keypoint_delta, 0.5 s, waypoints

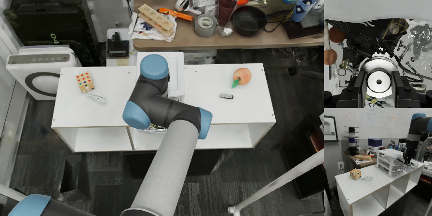R -22 903 444, 0 100 0, 100 0 2, 24. Camera 1053, 0 89 46, 100 0 0

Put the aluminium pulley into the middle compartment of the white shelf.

R601376433520480596472480596
